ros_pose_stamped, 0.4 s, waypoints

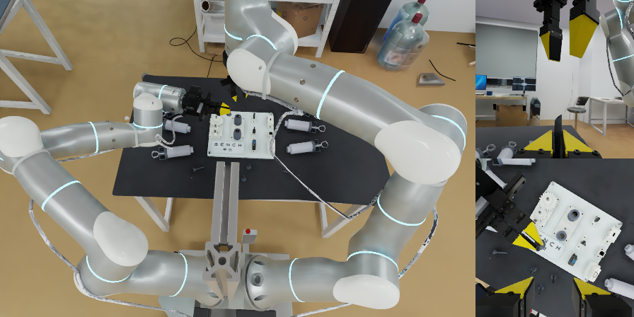R 549 19 338, 0 1 -100, 50 -87 -1, 33. L 564 65 241, -19 -98 5, -98 19 1, 6. Camera -95 20 1034, 49 0 -87, 4 -100 3
right_pose: {position: {x: 0.5491, y: 0.0189, z: 0.3381}, orientation: {x: -0.966, y: -0.259, z: -0.002, w: 0.003}}
right_gripper: {position: 0.0332}
left_pose: {position: {x: 0.5642, y: 0.0648, z: 0.2412}, orientation: {x: 0.440, y: -0.528, z: 0.461, w: 0.561}}
left_gripper: {position: 0.0063}

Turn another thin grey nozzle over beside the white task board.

right_pose: {position: {x: 0.5453, y: 0.0308, z: 0.3347}, orientation: {x: -0.965, y: -0.262, z: -0.003, w: 0.004}}
right_gripper: {position: 0.0337}
left_pose: {position: {x: 0.5694, y: 0.0571, z: 0.2453}, orientation: {x: 0.424, y: -0.506, z: 0.482, w: 0.576}}
left_gripper: {position: 0.0000}
